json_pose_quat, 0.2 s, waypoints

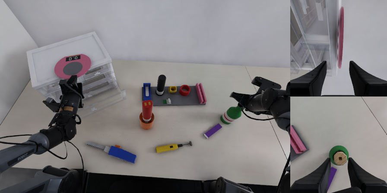R 318 -415 180, 41 -24 -88, -50 -87 1, 30. L 348 306 240, 99 14 -5, 5 4 100, 41. Camera 3 -2 709, 53 3 -85, 7 -100 1
{"right": {"position": [0.318, -0.415, 0.180], "rotation": [0.067, 0.937, -0.251, 0.234], "gripper": 0.030}, "left": {"position": [0.348, 0.306, 0.240], "rotation": [0.460, 0.468, 0.555, 0.512], "gripper": 0.041}}

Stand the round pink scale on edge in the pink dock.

{"right": {"position": [0.315, -0.412, 0.202], "rotation": [0.069, 0.933, -0.248, 0.250], "gripper": 0.032}, "left": {"position": [0.386, 0.314, 0.245], "rotation": [0.460, 0.467, 0.548, 0.520], "gripper": 0.040}}
